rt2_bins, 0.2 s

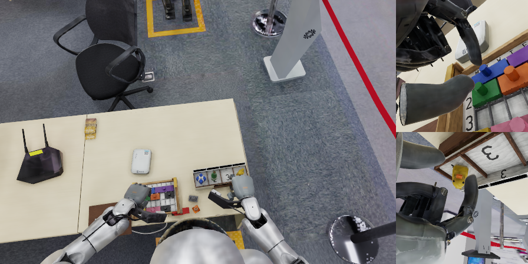R 395 -161 94, 21 8 -97, 92 33 23, 28, tips -50 146 34, -13 177 84, -19 120 31, -40 123 35, -59 115 34. L 361 213 72, 7 4 -100, -93 37 -5, 19, tips 45 -120 83, 40 -147 118, 16 -111 61, -1 -116 67, -23 -112 66. Camera 35 -6 1305, 46 -1 -89, -6 -100 -2

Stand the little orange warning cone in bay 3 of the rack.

0 128 128 128 128 128 128 146 128 128 128 128 128 128 128 128 128 128 128 128 128 128 128 126 130 131 127 129 136 187 128 128 128 128 128 128 128 128 128 128 128 128 128 128 128
